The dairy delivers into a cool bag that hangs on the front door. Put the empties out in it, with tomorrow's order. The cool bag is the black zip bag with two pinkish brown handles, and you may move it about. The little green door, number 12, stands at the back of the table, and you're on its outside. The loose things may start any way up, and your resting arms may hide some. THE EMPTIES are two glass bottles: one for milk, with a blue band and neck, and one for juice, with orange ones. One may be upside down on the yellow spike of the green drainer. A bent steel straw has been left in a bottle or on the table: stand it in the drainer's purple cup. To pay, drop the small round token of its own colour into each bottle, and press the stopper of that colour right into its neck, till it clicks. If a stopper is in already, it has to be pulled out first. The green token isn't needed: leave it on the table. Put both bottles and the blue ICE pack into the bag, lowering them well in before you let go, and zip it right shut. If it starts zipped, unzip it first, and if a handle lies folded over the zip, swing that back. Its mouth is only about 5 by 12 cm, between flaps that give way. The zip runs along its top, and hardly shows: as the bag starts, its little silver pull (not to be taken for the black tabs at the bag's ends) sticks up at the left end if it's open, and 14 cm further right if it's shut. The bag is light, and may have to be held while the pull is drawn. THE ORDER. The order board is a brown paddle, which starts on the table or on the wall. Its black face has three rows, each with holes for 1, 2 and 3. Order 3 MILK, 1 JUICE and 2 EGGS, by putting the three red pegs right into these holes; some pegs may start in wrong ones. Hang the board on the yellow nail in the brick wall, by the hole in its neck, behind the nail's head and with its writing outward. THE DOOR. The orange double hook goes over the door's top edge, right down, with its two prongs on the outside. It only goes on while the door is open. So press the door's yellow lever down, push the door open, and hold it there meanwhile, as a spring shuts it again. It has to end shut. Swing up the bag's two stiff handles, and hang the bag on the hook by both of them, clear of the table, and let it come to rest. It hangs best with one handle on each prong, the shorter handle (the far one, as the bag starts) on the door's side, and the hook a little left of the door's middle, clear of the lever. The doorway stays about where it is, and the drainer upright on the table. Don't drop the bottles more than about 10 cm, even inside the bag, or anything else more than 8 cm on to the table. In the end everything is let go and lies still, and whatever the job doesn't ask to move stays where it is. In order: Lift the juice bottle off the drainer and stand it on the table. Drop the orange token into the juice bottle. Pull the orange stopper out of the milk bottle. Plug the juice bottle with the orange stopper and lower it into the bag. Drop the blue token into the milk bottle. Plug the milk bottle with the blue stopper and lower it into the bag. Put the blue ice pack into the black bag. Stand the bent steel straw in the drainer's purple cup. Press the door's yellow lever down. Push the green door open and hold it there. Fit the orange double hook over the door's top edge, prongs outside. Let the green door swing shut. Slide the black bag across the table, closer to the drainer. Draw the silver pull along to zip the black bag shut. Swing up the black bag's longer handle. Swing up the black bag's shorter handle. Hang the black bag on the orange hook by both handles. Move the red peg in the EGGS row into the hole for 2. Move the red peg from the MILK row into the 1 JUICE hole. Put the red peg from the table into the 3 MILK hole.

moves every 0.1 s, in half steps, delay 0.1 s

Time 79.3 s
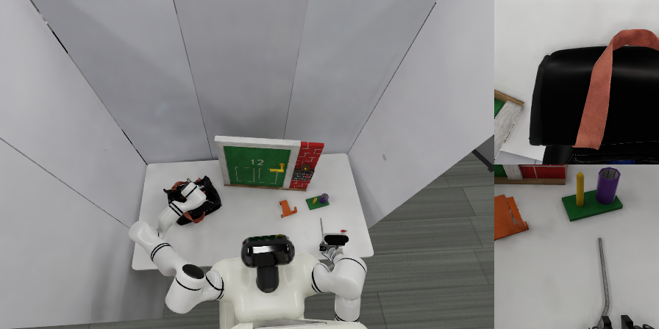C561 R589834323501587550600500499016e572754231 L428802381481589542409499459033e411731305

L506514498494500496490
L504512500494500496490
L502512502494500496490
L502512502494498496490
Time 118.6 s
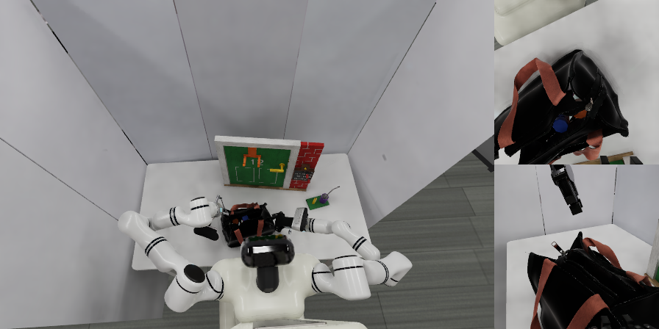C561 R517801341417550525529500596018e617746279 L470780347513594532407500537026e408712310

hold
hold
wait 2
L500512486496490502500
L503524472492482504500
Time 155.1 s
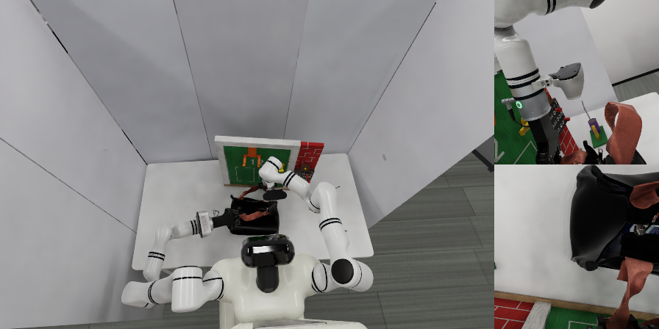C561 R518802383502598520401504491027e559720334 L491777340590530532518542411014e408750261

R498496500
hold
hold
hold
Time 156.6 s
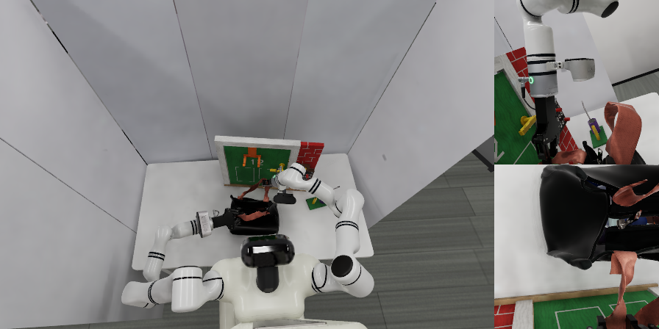C561 R519796384471591531405470499025e586729329 L491777340590530532518542411014e408750261

R492486492509498528500
R492488490507496522500
R492490490506498518500
R492494490502498512500
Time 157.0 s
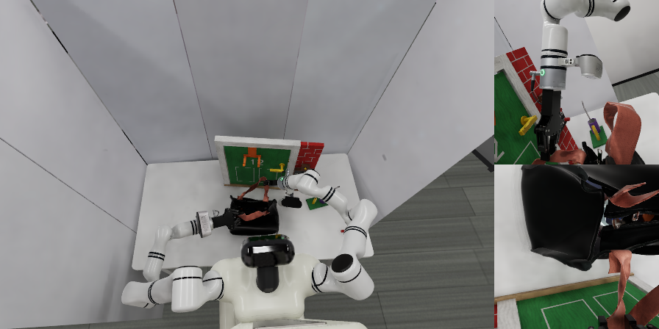C561 R518793384458583536410456496024e595734323 L491777340590530532518542411014e408750261

R492498492
R492500492
R492500492
R492500492
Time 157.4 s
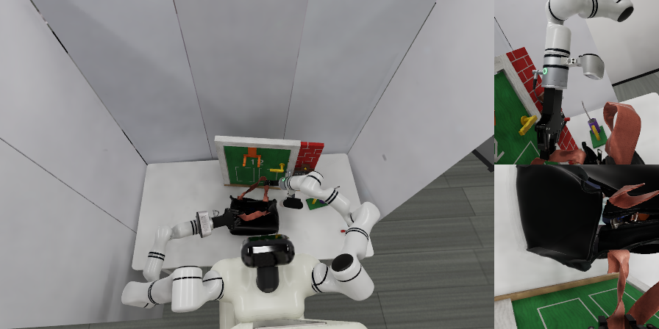C561 R518793384456582537411454495023e597736321 L491777340590530532518542411014e408750261

R492500492
R492500492
R492500492
R492500492
R494500492
R494500492
R492500492
R494500492
R490496486502496512505
R488490482505492522500
R487486478509488526504
R487482474513486526500
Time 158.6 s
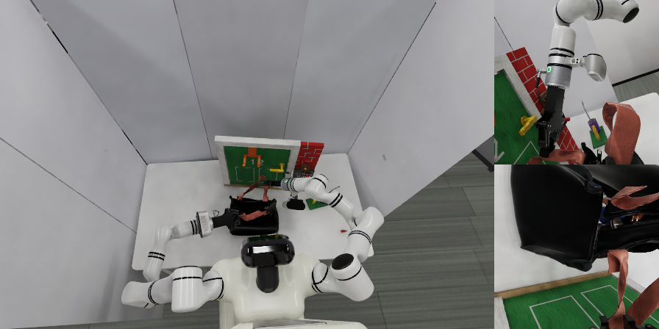C561 R518791383446574539417446487020e601739315 L491777340590530532518541411014e408750261

R487480470517484522500
R487482468520484519500
R487484468518484516505
R489488468518484514500
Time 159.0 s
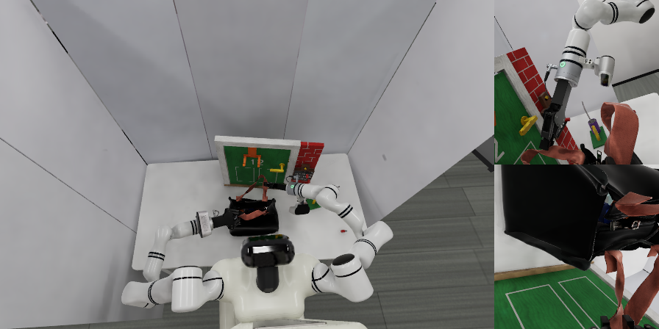C561 R517786381433559544426441468017e607744305 L491777340590530532518541411014e408750261

R489492470514486510500
R489496472508490508500
R489502476500494506500
R489506480496496504500
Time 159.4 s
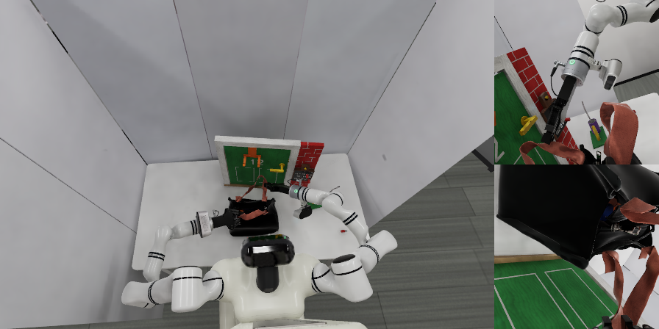C561 R516783379427551546432440458015e610747299 L491777340590530532518541411014e408750261

R488508482496496502500
R490510482494496500500
R490510482494496500500
R492510482494496500500
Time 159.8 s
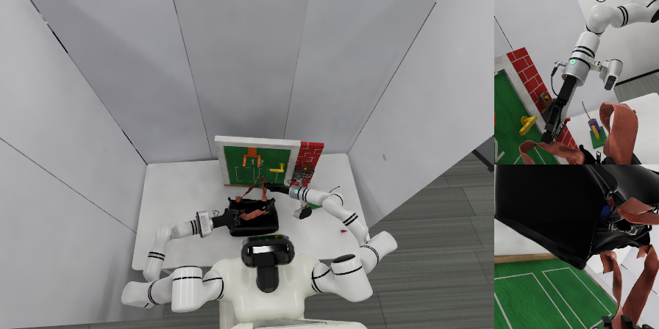C561 R516783379427550546432440458015e610747299 L491777340590530532518541411014e408750261

R492510482
R492510482
R492510482
R492510482
R492510482
R492510482
R492512482
R493506474506494502500
R493500468514492504500
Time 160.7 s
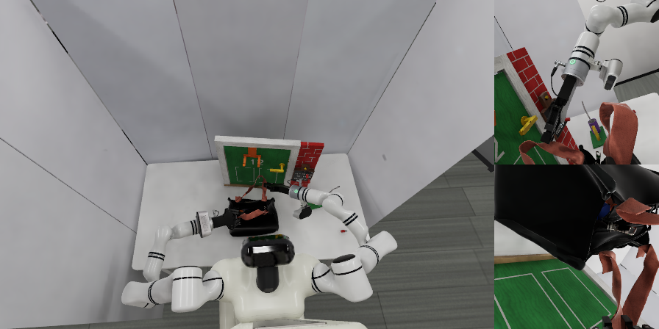C561 R516782378426549546433441455015e610748297 L491777340590530532518541411014e408750261

R493498464516494506500
R491498462518492506500
R491500460518492506500
R491502460516492506500
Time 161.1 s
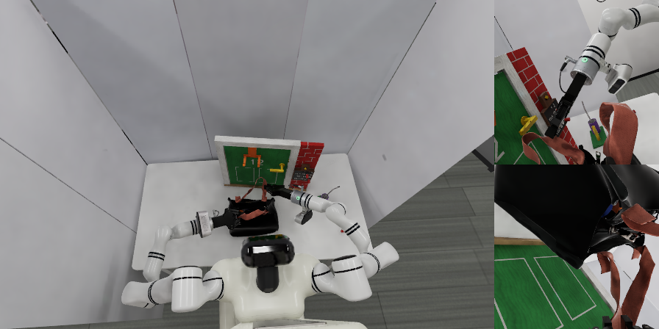C561 R516779374423537551437448442015e610752288 L491777340590530532518541411014e408750261

R491504460516492506500
R491504460516490506500
R489506458516490506500
R489508458514490506500
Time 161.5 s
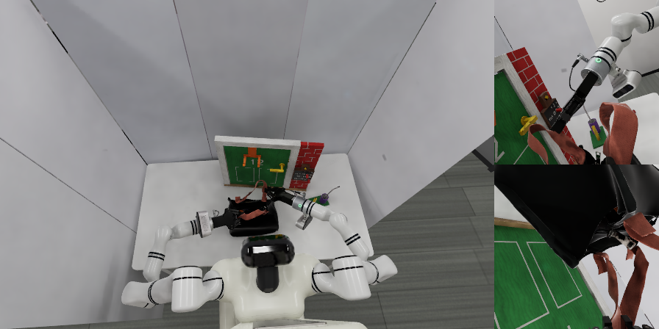C561 R516778370419526554441457431014e606756278 L491777340590530532518541411014e408750261

R489510456514490506500
R489510458516488504500
R489510468508490504500
R489510470506492504500
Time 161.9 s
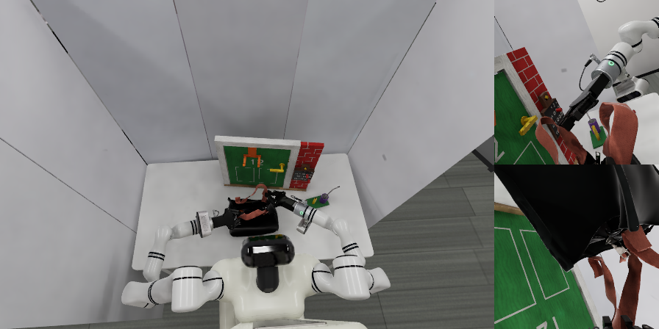C561 R516778365417516553445464424014e601761271 L491777340590530532518541411014e408750261

R491510470508492502500
R491510470508492502500
R491510474508492500500
R491510474506492500514
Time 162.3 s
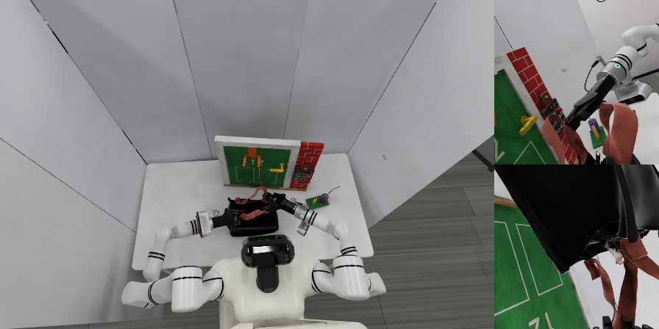C561 R515778362415512551448470420014e597762268 L491777340590530532518541411014e408750261

R493506478508492502500
R498504484508494502495
R500504490502498502487
R500504494498498500491
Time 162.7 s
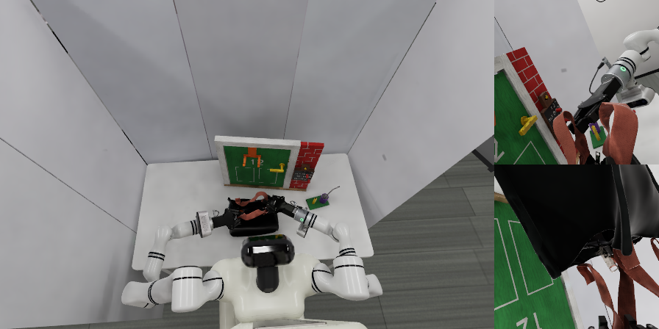C561 R515779359413508549451474417018e595763267 L491777340590530532518541411014e408750261

R498504494
R498504494
R498504494
R498504494500498498506
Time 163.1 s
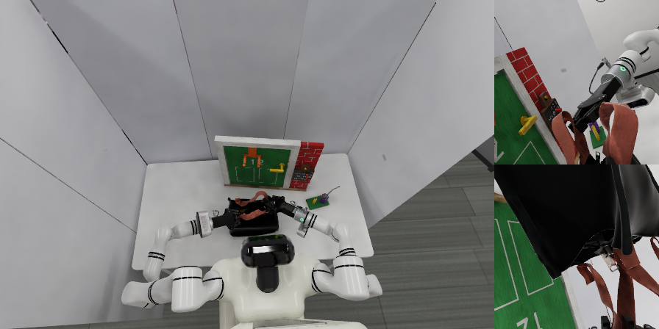C561 R515779359413508549451474417017e595763267 L491777340590530532518541411014e408750261

R500504494
R500502496
R498502496
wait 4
R500502498500500500515 L498500502500498502514
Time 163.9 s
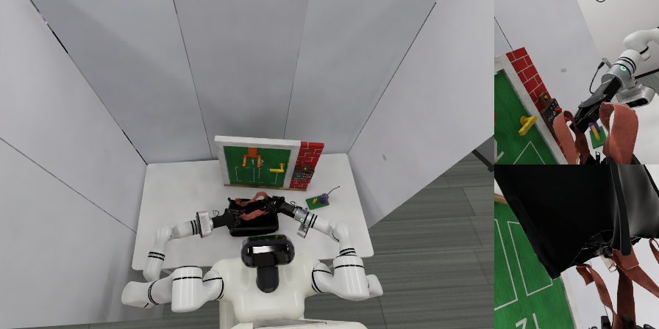C561 R515779359413509548451474417017e595763267 L491777340590530532518541411014e408750261

R500502498500500500515 L498500502500498502513
R500498502500502502511 L498500504502500500510
R504494508 L502488508
R504496508 L502490506
